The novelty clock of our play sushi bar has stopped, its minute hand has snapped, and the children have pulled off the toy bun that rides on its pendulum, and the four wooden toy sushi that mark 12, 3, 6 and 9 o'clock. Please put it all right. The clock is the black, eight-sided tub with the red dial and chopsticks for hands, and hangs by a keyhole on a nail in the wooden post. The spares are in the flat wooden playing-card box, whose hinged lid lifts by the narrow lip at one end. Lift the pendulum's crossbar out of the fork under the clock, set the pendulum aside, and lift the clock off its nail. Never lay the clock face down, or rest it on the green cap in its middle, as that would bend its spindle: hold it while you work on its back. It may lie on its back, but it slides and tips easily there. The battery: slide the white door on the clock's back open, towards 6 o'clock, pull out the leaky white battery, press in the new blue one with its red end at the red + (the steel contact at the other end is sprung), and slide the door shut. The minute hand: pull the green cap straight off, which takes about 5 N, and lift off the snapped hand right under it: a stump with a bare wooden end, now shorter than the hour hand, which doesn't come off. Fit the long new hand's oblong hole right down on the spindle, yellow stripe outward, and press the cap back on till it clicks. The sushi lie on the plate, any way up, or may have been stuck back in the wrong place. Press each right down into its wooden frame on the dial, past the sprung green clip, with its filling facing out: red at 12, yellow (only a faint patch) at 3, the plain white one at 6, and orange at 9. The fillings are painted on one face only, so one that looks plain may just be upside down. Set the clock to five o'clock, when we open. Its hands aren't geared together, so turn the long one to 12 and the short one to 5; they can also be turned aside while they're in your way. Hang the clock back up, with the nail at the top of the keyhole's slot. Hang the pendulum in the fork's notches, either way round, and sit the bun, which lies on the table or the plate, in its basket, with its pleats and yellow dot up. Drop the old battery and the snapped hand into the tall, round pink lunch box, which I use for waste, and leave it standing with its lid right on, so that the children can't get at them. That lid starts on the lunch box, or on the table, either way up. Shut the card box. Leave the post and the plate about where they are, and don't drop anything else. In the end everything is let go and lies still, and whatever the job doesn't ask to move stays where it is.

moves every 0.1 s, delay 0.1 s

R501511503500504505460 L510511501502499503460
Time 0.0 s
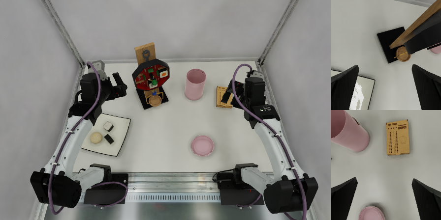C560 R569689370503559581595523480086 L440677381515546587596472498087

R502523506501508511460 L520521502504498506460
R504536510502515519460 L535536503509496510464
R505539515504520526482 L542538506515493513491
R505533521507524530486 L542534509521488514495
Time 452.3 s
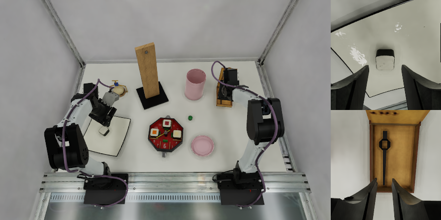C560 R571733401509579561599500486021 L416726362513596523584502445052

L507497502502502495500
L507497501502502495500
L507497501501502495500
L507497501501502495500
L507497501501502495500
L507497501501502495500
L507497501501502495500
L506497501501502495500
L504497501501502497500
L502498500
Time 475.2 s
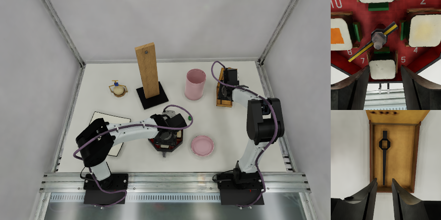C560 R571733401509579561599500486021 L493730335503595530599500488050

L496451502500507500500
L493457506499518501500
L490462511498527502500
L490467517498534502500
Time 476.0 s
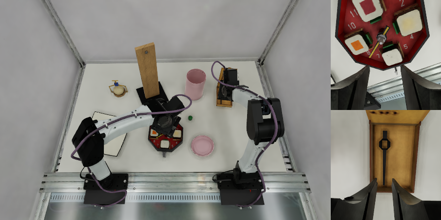C560 R571733401509579561599500486021 L492714343514596523584501445050

L507494519497543503500
L506505514497536502500
L505511510497529501500
L503508505498519499500
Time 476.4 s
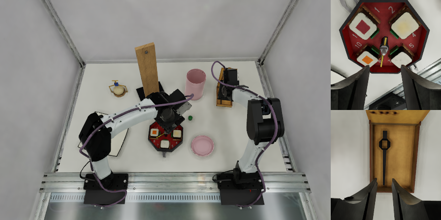C560 R571733401509579561599500486021 L494716347516598515562502422050

L503502504499511498500
L503499504500505497500
L501498503500502497500
L501498503
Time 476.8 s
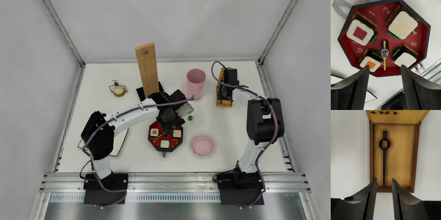C560 R571733401509579561599500486021 L495718347517598512552501415050

L501498503
L500497502
L500497502
L500497502
L500497503
L500497502
L500497502
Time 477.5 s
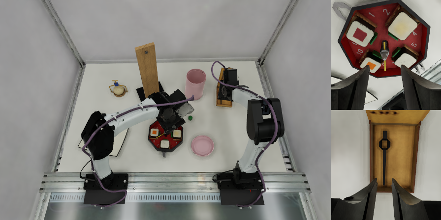C560 R571733401509579561599500486021 L495718347518598511552501414050

L500497502
L501497501
L500497501
L500507501501500498482
L500514501501500497482
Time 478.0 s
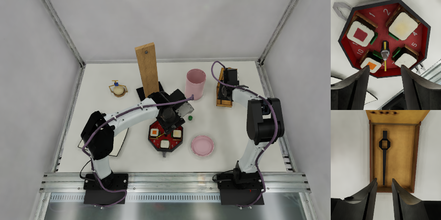C560 R571733401509579561599500486021 L495718347518598511552500414048

L500515501501500497487
L502511503502500497500
L505507506503500495500
L504505505503500496500
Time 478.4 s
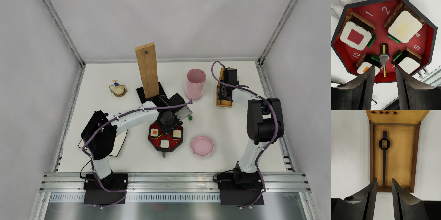C560 R571733401509579561599500486021 L494724347518598511551500414032

L503506504502500497500
L503504505502500497500
L503504505501500497500
L501505504
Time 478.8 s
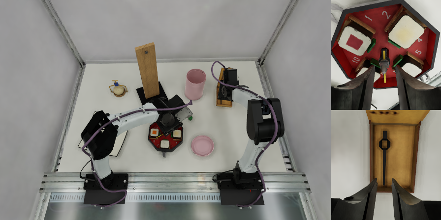C560 R571733401509579561599500486021 L494727347519597512551501414032

L501507504
L501508503
L501507502
L501504502
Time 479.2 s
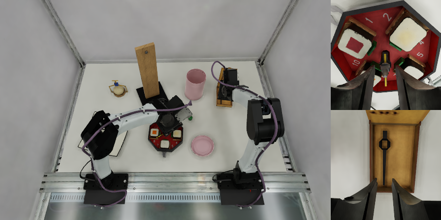C560 R571733401509579561599500486021 L494728347520597513551501414032

L501502502
L501501502
L501501502
L500501502
hold
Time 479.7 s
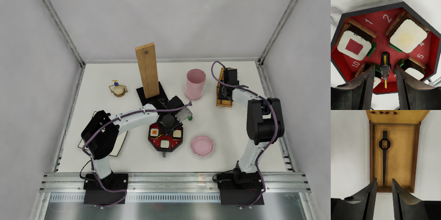C560 R571733401509579561599500486021 L495729348520597513551501414032

hold
L500501501500499500468
L501501501500499500468
L500501501500499500479
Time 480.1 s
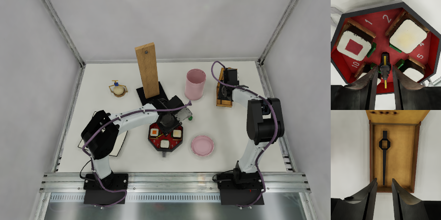C560 R571733401509579561599500486021 L495729348521597512551500414019

L500501501501499500482
L500501501500499500482
L500501501500499500482
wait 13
L499501502501494500490
L499501502500488500490
L499501502500482500490
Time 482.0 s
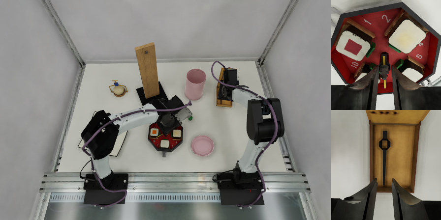C560 R571733401509579561599500486021 L495729348521597513554500416019

L498501502500479500490
L498501502500478500490
L498501502500477500490
L498501502500477500490
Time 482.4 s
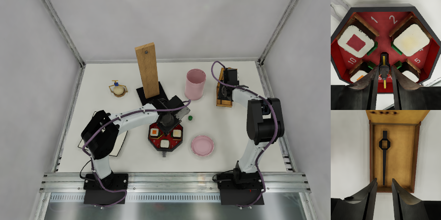C560 R571733401509579561599500486021 L494729348518597516568500427019

L498501502500476500490
L498501502500476500490
L497501501500476500490
L497501501500476501490
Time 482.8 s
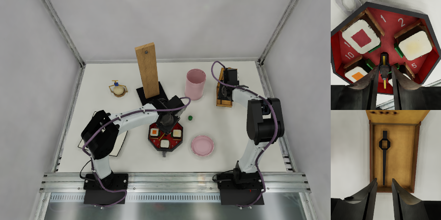C560 R571733401509579561599500486021 L494729348515597520582499443019

L498501501500476501490
L498501500500476501490
L498501500499476501490
L497501500499476501490
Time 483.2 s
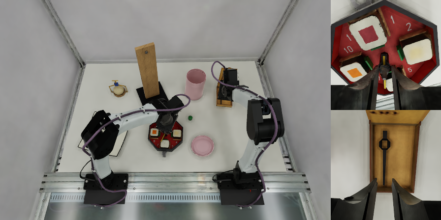C560 R571733401509579561599500486021 L494729349511597522591499459019

L497501500499477501490
L497501500499477501490
L497501500499476501490
L497501500499476501490
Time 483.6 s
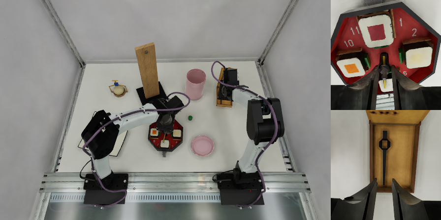C560 R571733401509579561599500486021 L493729349507597524598498480019

L497501499499476501490
L497501499499476502490
L497501499499476502490
L497501499498476502490
